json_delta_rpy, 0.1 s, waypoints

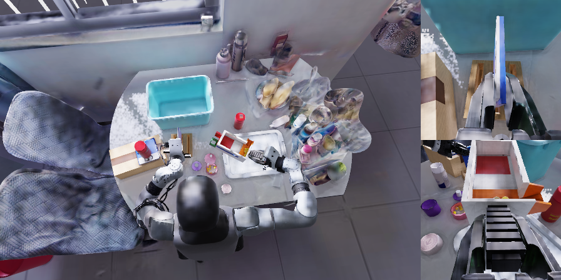R 261 -215 167, 48 81 -35, 86 -52 -2, 22. L 358 101 117, 87 -3 -49, -4 -100 -1, 8. Camera -21 -20 1068, 37 -2 -93, -8 -100 -1

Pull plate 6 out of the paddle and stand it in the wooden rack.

{"right": {"position": {"x": 0.4, "y": 0.5, "z": 0.3}, "rotation": {"roll": -0.3, "pitch": -0.2, "yaw": 0.7}, "grip": 0.00}, "left": {"position": {"x": -0.7, "y": -1.4, "z": -4.7}, "rotation": {"roll": 0.0, "pitch": 0.4, "yaw": -0.4}, "grip": 0.00}}
